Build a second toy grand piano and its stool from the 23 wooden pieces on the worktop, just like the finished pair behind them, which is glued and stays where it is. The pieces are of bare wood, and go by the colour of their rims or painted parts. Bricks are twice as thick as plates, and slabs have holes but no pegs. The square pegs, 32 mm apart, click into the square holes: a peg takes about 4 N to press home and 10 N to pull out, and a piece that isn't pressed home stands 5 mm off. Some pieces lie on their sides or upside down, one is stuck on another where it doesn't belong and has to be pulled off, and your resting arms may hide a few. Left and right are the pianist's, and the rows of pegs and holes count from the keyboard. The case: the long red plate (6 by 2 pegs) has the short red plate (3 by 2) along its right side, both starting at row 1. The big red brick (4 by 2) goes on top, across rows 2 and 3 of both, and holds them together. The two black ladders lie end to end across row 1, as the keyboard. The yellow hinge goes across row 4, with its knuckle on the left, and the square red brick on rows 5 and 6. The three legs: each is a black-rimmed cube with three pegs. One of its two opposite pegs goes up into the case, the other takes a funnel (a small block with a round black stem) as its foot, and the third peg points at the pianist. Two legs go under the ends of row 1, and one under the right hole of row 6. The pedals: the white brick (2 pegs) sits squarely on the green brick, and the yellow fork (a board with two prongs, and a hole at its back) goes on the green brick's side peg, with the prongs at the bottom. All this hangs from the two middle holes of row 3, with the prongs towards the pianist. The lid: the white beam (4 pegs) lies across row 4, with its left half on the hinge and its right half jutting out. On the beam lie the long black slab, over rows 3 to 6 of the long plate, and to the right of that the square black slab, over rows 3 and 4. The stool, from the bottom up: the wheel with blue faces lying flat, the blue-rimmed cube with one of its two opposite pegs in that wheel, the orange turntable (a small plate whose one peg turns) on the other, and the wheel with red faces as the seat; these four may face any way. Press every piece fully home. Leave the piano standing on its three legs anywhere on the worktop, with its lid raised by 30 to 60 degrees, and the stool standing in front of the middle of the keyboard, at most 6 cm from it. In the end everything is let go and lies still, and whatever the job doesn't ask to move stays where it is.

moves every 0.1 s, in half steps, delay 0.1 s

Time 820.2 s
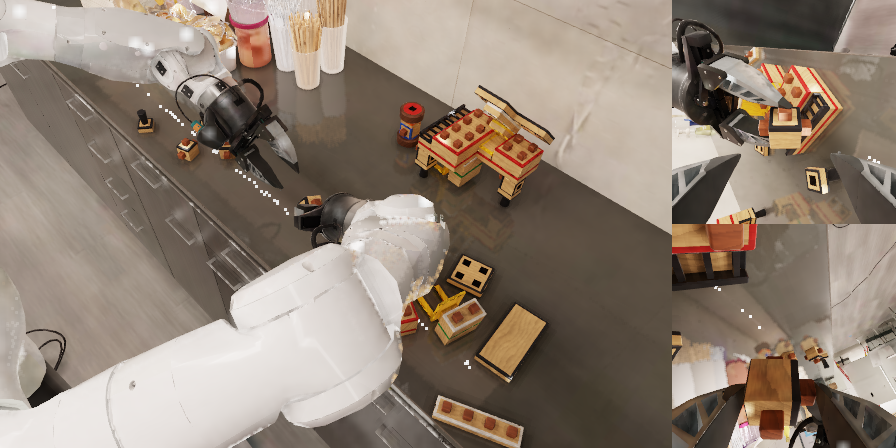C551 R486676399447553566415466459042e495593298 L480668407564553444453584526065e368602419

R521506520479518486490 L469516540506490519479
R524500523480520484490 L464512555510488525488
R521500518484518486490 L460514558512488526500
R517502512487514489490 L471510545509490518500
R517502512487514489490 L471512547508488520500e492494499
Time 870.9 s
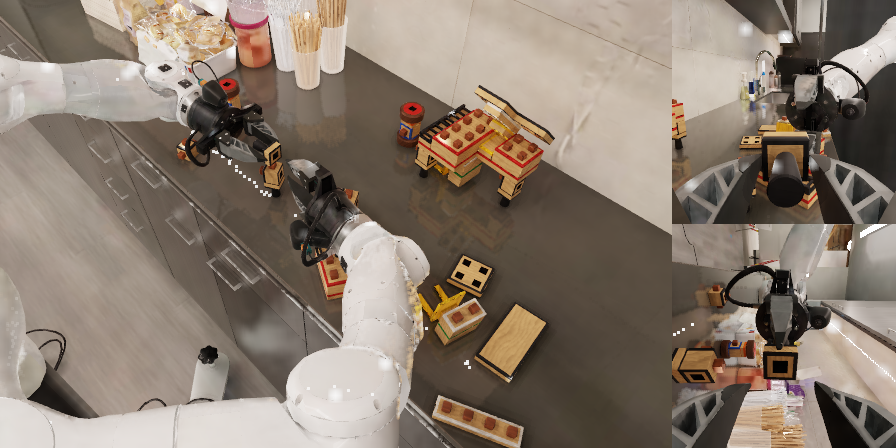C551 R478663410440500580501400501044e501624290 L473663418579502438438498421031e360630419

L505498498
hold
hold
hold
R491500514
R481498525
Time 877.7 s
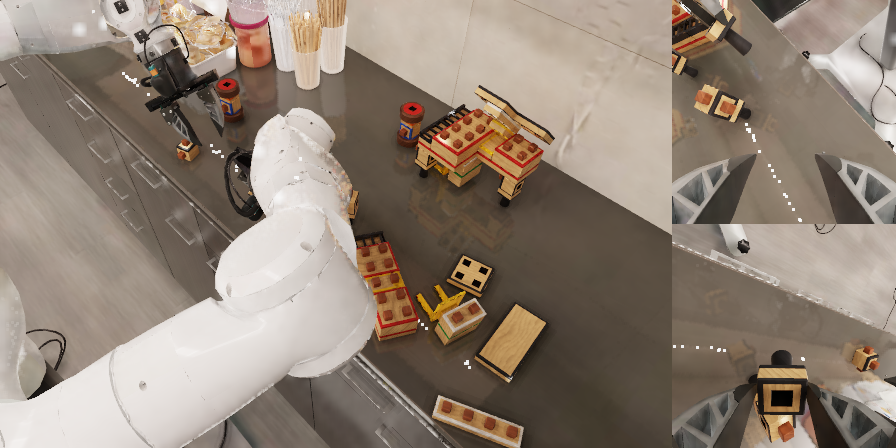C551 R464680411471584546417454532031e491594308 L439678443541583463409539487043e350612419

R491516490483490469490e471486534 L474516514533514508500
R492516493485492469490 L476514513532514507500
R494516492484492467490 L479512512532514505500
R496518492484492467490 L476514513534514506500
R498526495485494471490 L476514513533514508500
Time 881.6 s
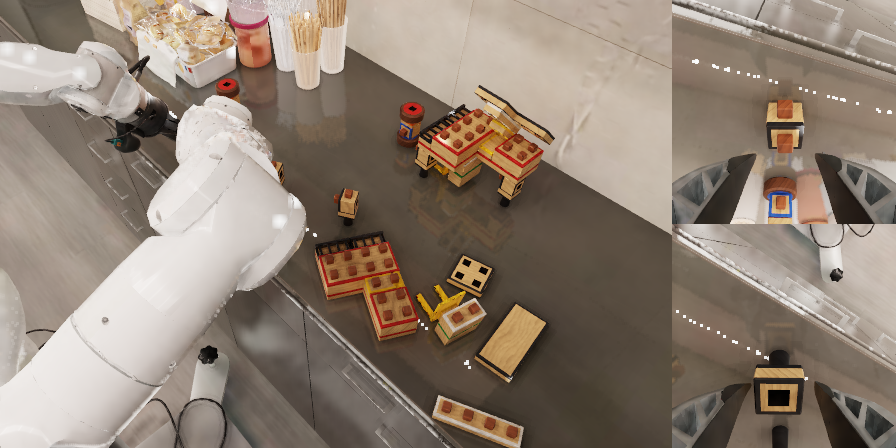C551 R462694408507597524404500528044e476591325 L419689458524587544412500548043e328615410

R498434493
R496436492
R497460497e508484484
R500486500e510500491
hold
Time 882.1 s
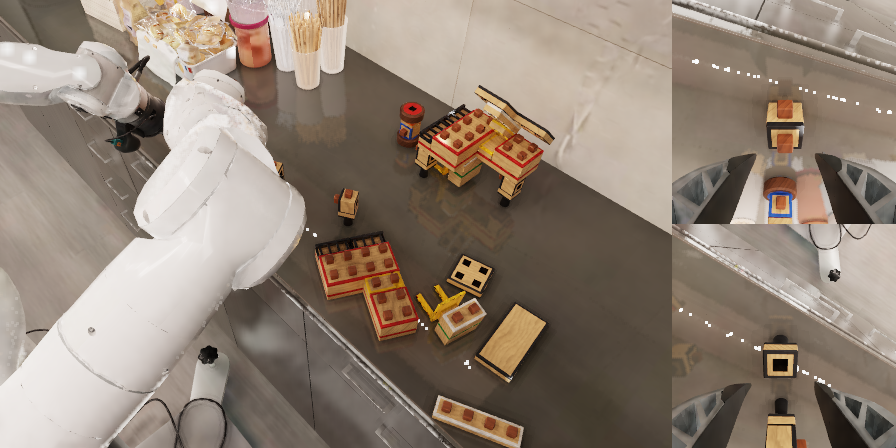C551 R462682406508597524404500528044e476585321 L419689458524587544412500548043e328615411

hold
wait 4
L504520506
L507534511
L505538510
L503526510
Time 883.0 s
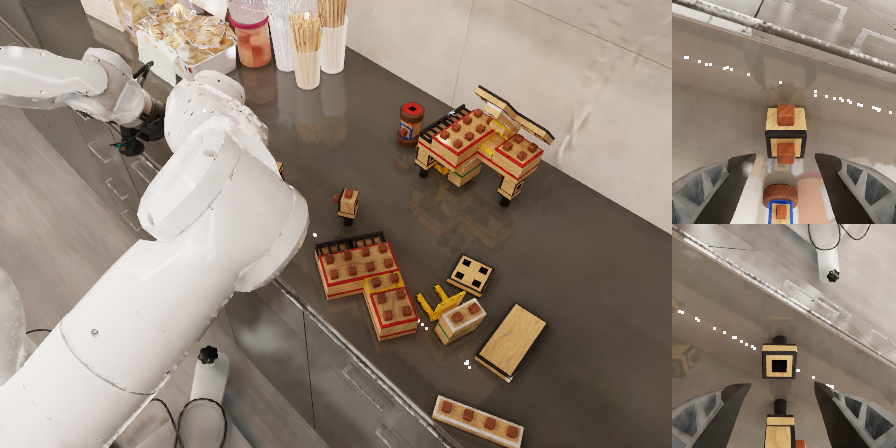C551 R462682406507597524404500527044e477586321 L420693459524587544412500548043e329615411

L504520508
L504518508
L502518505
L501516504
L503514503
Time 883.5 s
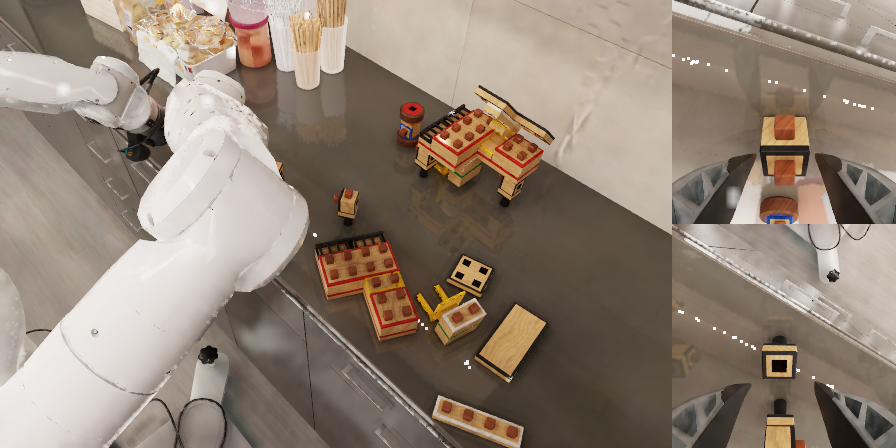C551 R462682406507597524404500527044e477586321 L421698461524587544412500548043e332616413

L503514503
L503514503
L501508503500500500460
L500504500500500500460
L500502500500500500470
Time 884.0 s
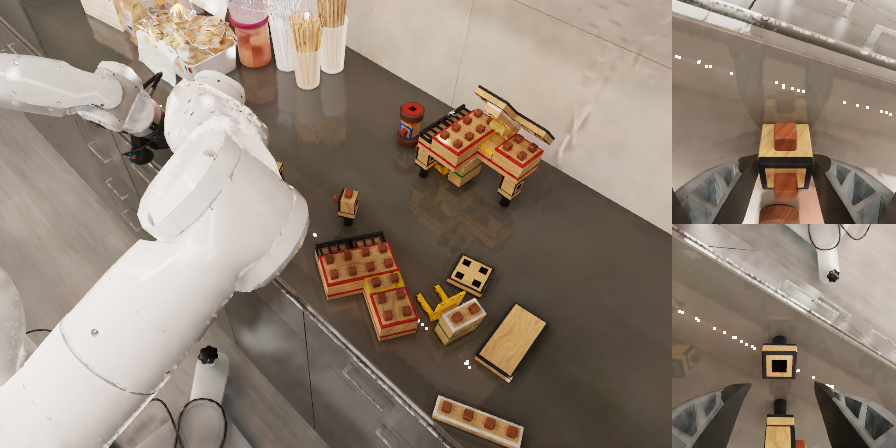C551 R462682406507597524404500527044e477586321 L421700462524587544412500548031e333616413

L500502500500500500470
L500502500500500500470
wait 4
R521498488500512500514 L501482498
R541496479499526497514 L501462498497498497490
R558494474499534496508 L515452495490488486490
R559494472499534496500 L521458488485480478490
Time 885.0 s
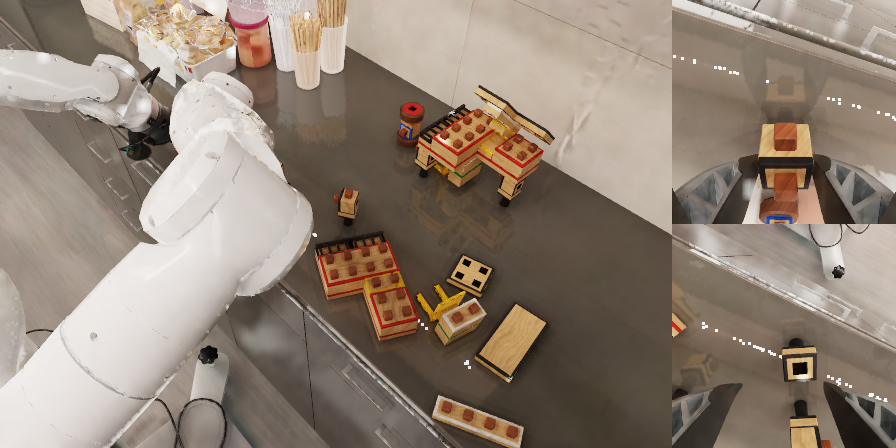C551 R467682403511597523408501539057e478585319 L421697461525587542411503545031e332615413

R562494469499536496500 L527470482481480474490
R560494468501536496500 L533476480481478476490
R562494469502536494500e521500476 L535480478480478478490
R562494469502536494500e521504476 L536482477480480478490
R553496470503536497500 L536486477478480477490
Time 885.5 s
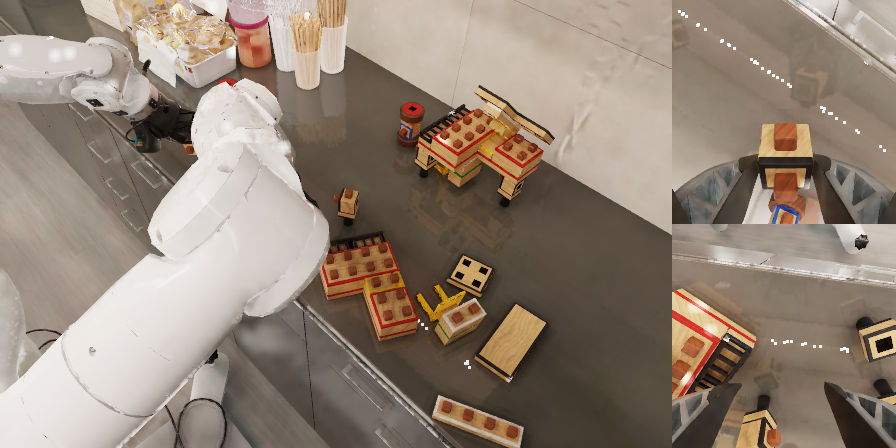C551 R483680395522596518426504567057e481583313 L429691455536588532407529524031e331615412

R555496471504536495500 L534488476478480479490
R559496470505534493500 L534488476477478481490
R560494468505534493500 L536488475477480481490
R561494466506536494500 L536488475477480481490
R560494468507536492500 L534488476475480481490
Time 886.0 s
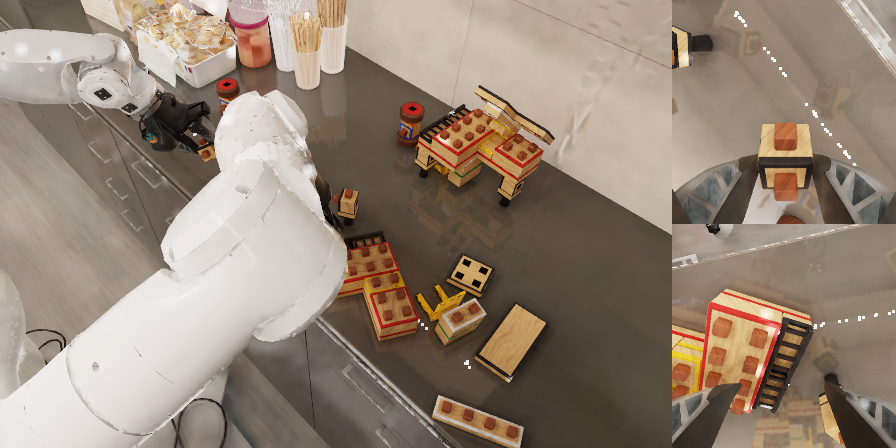C551 R498679387532594514452503588057e485583308 L438689448547586521413548497031e332615413

R560496468507534492500 L535488474474480482490
R559494470509534493500e519510477 L532490475474480482490
R536496481504520495500e516510484 L531488471474482482490e502512501
R506502496 L530488470474480484490
L530484470472480484490
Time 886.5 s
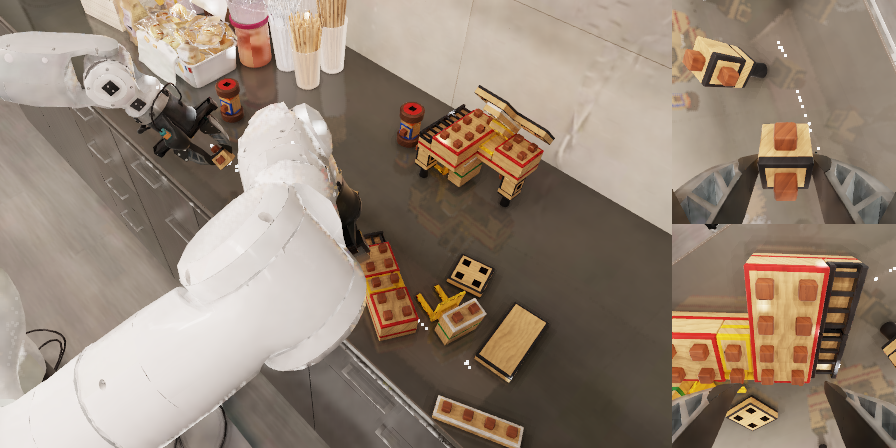C551 R510678381540591510475500597057e488583303 L446687440557581510424557468031e333616413

L528488468471482486490
L525490464470482487490
L525488464471482486490
L523488464471484486490
L520488462470484487490
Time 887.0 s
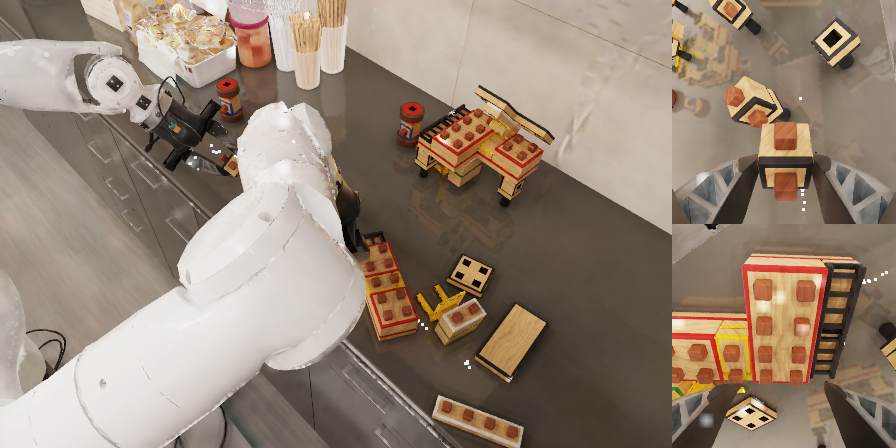C551 R510678381540591510475500597057e488584304 L453685431567574499440553440031e333618413

L520488462470484489490
L520488462468484489490
L520488462468484489490
L520488462469486491490
L520488462467486491490
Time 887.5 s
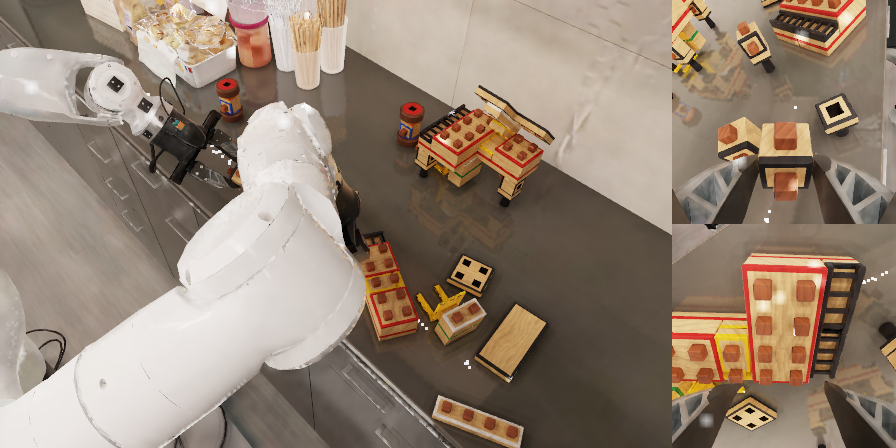C551 R510678381540591510475500597057e488584304 L457682421575566489456536418031e333619413

L522488461467486491490
L519490464471490492490
L517490470475492493490
L513490475479492495490
L510492484489496496490
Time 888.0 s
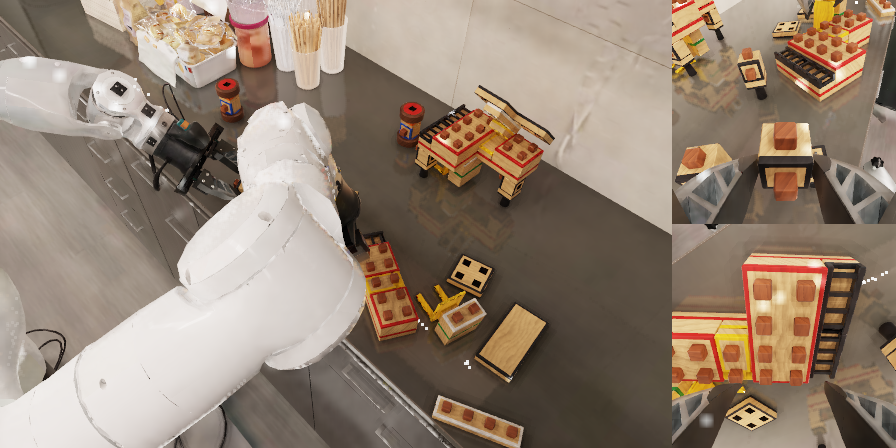C551 R510678381540591510475500597057e488584304 L462681413580556481468515406031e333620413

L508492488491498497490
L509492486489498496490
L508492488489496496490
L508492488488496498490
L510492484489498496490
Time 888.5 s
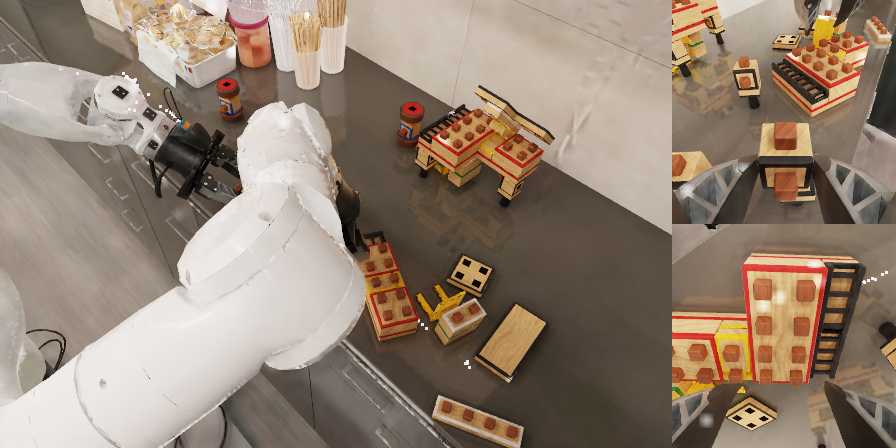C551 R510678381540591510475500597057e488584304 L463680410582552478471505404031e334621413

L509494486491498497490e500512500
L505496493e498512499
L505490498
L503492499
L501496498
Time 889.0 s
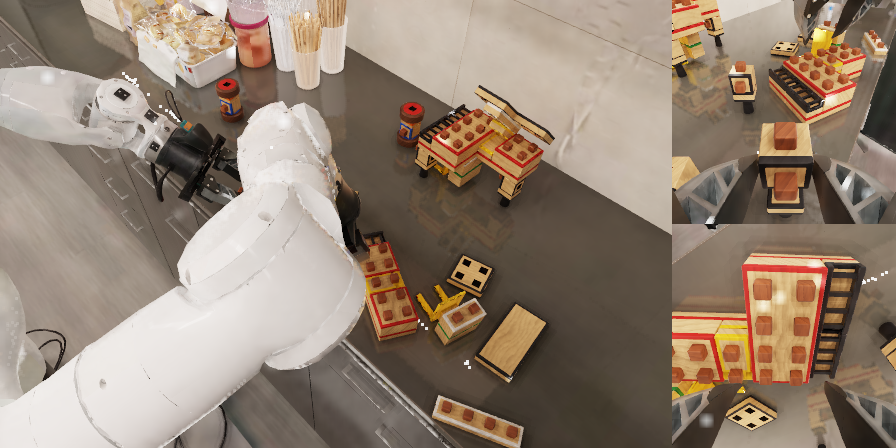C551 R510678381540591510475500597058e488584304 L464679408583550477473500404031e334623413

L503496499
L503496499
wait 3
L500508500
L500516500
L499522502
L499520504
L499518504
